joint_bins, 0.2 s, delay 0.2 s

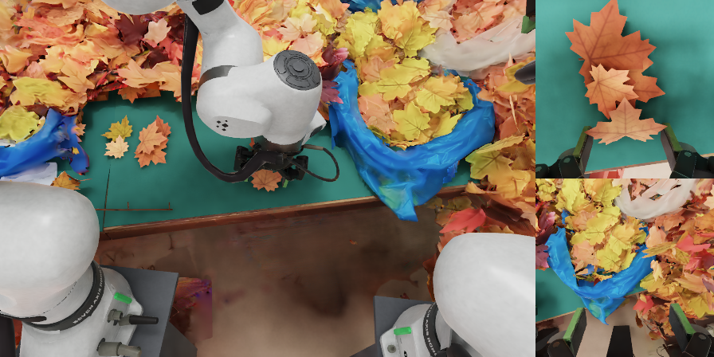R joints -4 -64 -6 -161 -3 126 -6, 347 -358 401, 49 -1 -87, 2 -100 2, 86. L joints 3 18 -43 -149 50 153 -84, 299 22 19, 8 12 -99, 1 -99 -12, 72. Camera -119 -9 703, 52 3 -85, 11 -99 3

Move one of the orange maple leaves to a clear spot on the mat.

128 128 128 128 128 128 128 255 156 107 104 116 72 134 168 165
